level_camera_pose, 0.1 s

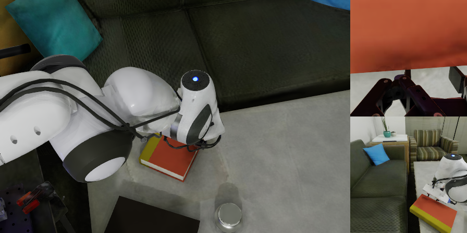R 105 1058 640, 15 98 13, 40 -18 90, 58. Camera 1093, 0 83 56, 100 0 0
R526764410515598513540482590058

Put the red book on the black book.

R524767414515598514535481592058
